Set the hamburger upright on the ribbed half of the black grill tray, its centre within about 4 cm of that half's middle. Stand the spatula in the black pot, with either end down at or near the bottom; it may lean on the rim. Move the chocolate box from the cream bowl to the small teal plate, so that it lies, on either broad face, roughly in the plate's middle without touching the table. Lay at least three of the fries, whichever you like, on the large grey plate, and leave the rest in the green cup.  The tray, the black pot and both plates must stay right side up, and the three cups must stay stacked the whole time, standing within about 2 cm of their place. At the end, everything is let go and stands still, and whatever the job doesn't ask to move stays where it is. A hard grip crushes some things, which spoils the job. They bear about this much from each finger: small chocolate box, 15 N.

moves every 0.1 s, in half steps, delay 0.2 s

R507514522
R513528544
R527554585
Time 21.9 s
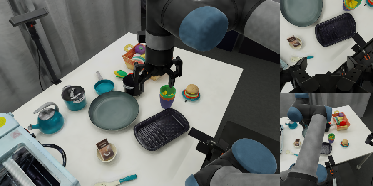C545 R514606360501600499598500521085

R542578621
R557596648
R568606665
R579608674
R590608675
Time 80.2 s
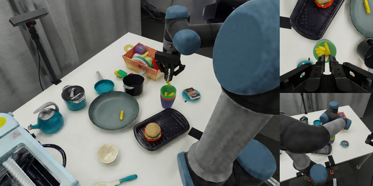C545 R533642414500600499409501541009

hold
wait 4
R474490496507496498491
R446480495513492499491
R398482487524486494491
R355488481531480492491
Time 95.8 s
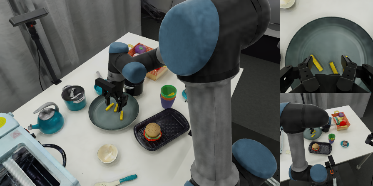C545 R470673394484597479420500560062

R566476288491552512500
R567488286491552512500
R565496285491552512500
R567508286492550510500
R567516286492548510500
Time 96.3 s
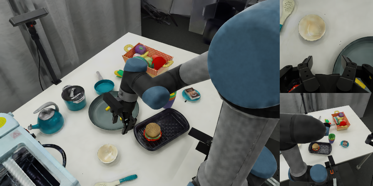C545 R480669362474594480438499579062

R562522297492542510500
R560528309493538508500
R540536355495528507500
R521544395496520505500
R509536437499512504500
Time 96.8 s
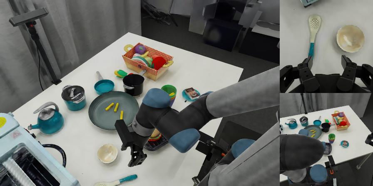C545 R489671331465592484459500591062

R503524465499506502500
R500514483
R501506492
hold
hold
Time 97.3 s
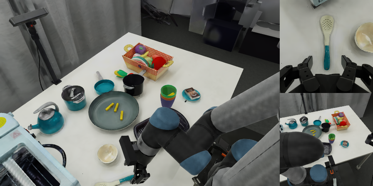C545 R491676321462591485465501594062

hold
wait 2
R496514500500502500500
R491530501
R488540498
R484544496
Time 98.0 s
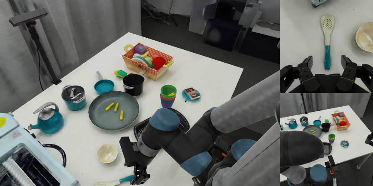C545 R491677320462591485465501594062

R484544496
R485542494
R489532496
R491522496
R494514500500502500468
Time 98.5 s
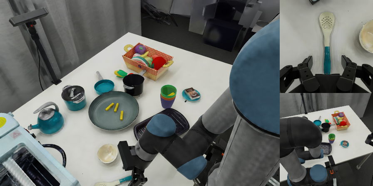C545 R489683320462591486466501594062

R494508500500502500468
R495504502500502500460
R495500502502500501460
R497500503502500501460
R497498503502500501461
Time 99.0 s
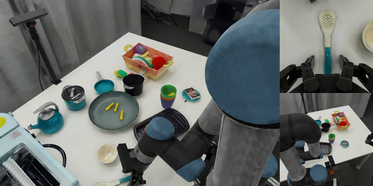C545 R488685319462592486467501594046

R497498503499500502474
R497498503499500502478
R497500501499500502483
R499500502500500500487
R500500500500500500487
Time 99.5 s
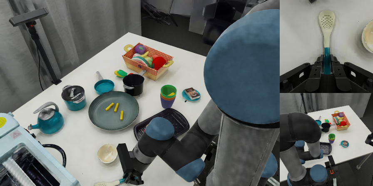C545 R488685319462591486467500594013

R502500501500500500487
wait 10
R497480501
R499462502
R499438508
R499422515
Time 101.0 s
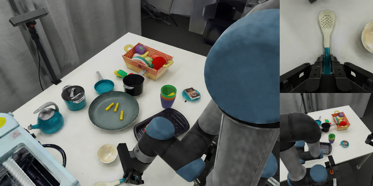C545 R488685320462591486467501594013

R498418521
R498418527
R498438523
R497458518
R498476512
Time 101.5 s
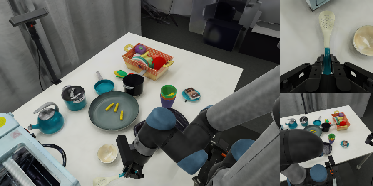C545 R488674321462591486467501594013

R497486507
R496492505
R496494505
R497496503
R497498503
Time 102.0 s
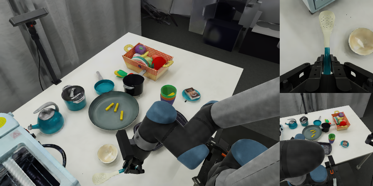C545 R488671323462591486467501594013

hold
hold
hold
hold
hold
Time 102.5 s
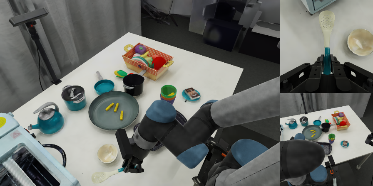C545 R488670323462591486467500594013

R505494526503500493490
R507484554506500485490
R515468602508500473490
R519454642511500466490
R522442673512500462490
R526434692512500462490
R526428701514500464490
R529426706514500464490
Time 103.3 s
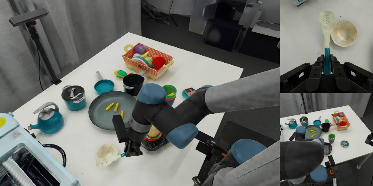C545 R489665339474596490467501594013

R529424706513500466490
R530424708511500466490
R530422708512500464490
R530422708512500462490
R528424708512500464490
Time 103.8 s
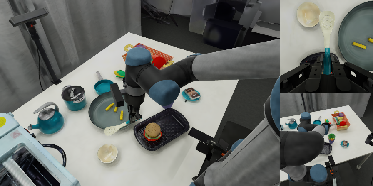C545 R493654370492600497467500594013

R528424708512500464490
R527428709511500466490
R529430710511500466490
R528436712512498464490
R530442713512498462490
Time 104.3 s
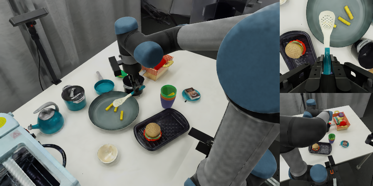C545 R496643402511599503467500594013

R528454703512498462490
R527466692513500460490
R521480658511500466490
R518492627510500469490
R513498584506500479490
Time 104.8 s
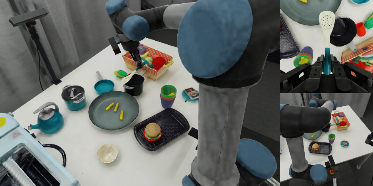C545 R500635433529595510466500594013

R509500550505500487490
R507500526503500493490
R504500512
R504500506
hold
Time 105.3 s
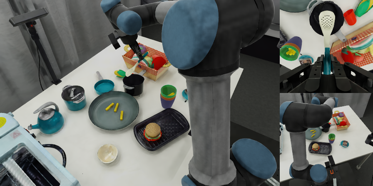C545 R502634445539591513466501594013

hold
hold
hold
hold
hold
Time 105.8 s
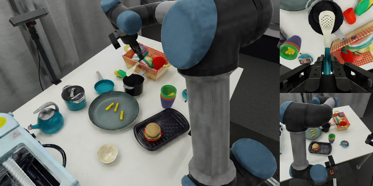C545 R502634446540591514466500594013

R501528498
R503556497
R505592498
R506622496
R504634495
R504636495
R501616496
R501594496
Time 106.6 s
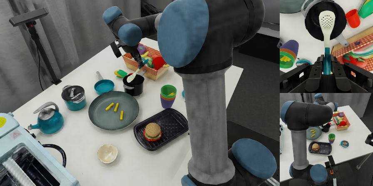C545 R503647446540591514467500594013

R501564496
R501542496
R501526496498500499515
R501516496498500499515
R501510496498500499515
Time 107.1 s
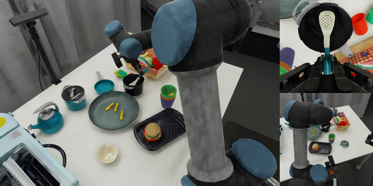C545 R503660446540591514467500594013

R501508496500500500515
R501506496500500500513
R501504498
hold
hold
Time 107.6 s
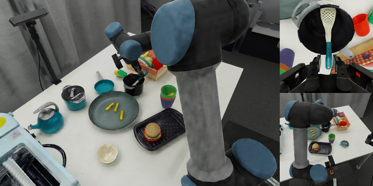C545 R503662446540591514467501594028

R491478496
R481456493
R469416490500500500540
R459380489500500500540
R459364489500500500540
R461356490502500501540
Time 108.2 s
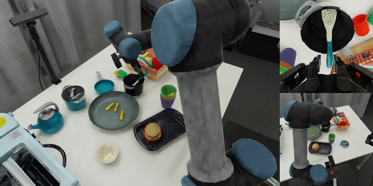C545 R502658445540591513467501594028

R469376492502498501540
R476396495502498501534
R482426495502498501520
R488450498502500501517
R492468499502500501513
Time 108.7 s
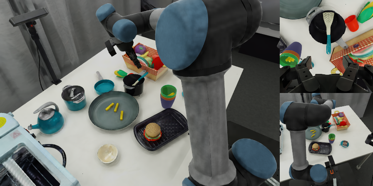C545 R497641444541591513467502594070

R494478500
R494484500
R494486500
R494488500
R496490500
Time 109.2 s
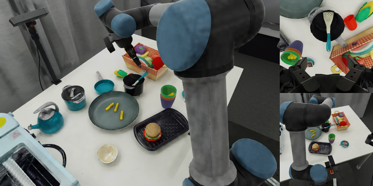C545 R497637443541591513467502594085

R497494501
hold
hold
hold
hold
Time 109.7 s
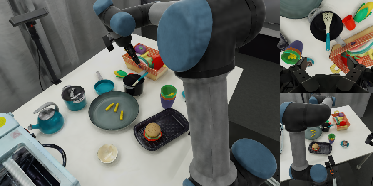C545 R496635443540591514467501594085

hold
hold
hold
hold
hold
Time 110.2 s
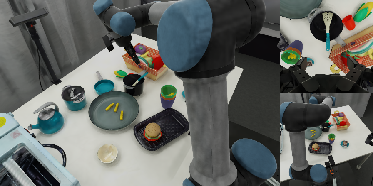C545 R496635443540591514467501594085

hold
hold
hold
hold
hold
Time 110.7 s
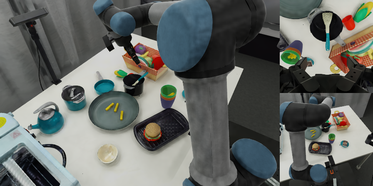C545 R496635444540591514467500594085

hold
hold
hold
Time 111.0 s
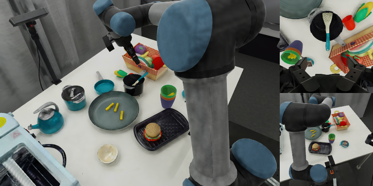C545 R496635443540591514467501594085

hold
hold
hold
hold
hold
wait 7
done
